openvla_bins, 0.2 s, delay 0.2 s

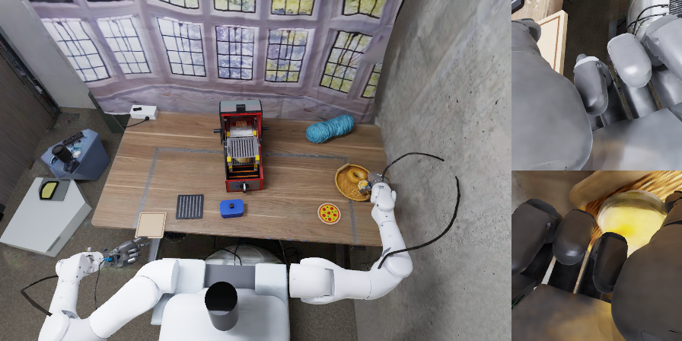R 542 86 1477, -2 52 85, -62 66 -42, 55, tips -50 -134 238, -51 -207 239, -15 -137 142, 7 -135 145, 23 -142 130. L -490 320 1341, 88 -32 34, -9 60 80, 45, tips -40 138 232, -40 194 233, -12 139 145, 10 140 147, 28 145 133. Camera 1350, 2 -52 -86

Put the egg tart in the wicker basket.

128 130 133 128 128 128 30 128 128 128 128 128 128 128 128 128 128 128 128 128 128 128 128 130 132 127 129 130 97 128 128 128 128 128 128 128 128 128 128 128 128 128 128 128
